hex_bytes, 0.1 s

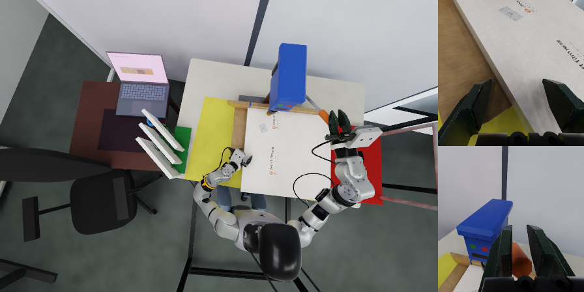R 350 430 155, -9 5 100, 99 -8 9, 17. L 136 766 65, 64 49 59, 76 -27 -60, 61. Camera 884, 0 99 13, 100 0 0

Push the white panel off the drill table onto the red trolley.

800800800800800800CC27F97FD7FA8008008003F0
